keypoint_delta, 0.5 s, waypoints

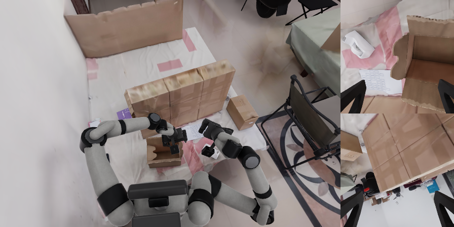R 173 751 410, -4 63 78, -91 -35 24, 89. L 17 983 429, 28 96 -10, -95 26 -15, 89. Camera 1228, -2 84 54, 100 2 0

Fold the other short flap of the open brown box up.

L495516499357431495364561476
